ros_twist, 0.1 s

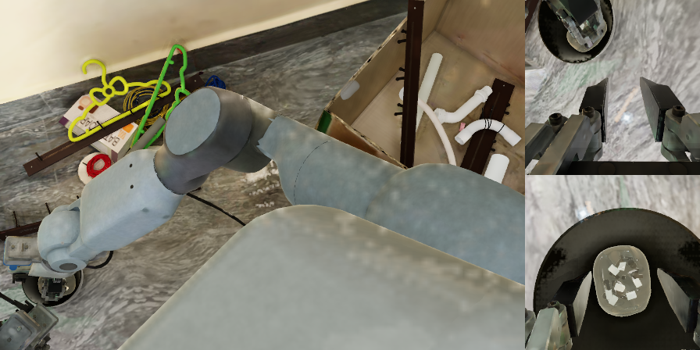R 523 127 49, 26 31 -91, 75 -67 -1, 58. L 417 180 172, 27 -21 -94, -96 -8 -26, 26. Camera 58 -1 1202, 25 -27 -93, -72 -69 0

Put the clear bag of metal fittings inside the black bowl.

right_twist: {linear: {x: -0.027, y: -0.042, z: 0.100}, angular: {x: 0.00, y: 0.00, z: 0.00}}
right_gripper: {position: 0.057}
left_twist: {linear: {x: 0.000, y: 0.000, z: 0.000}, angular: {x: 0.00, y: 0.00, z: 0.00}}
left_gripper: {position: 0.026}
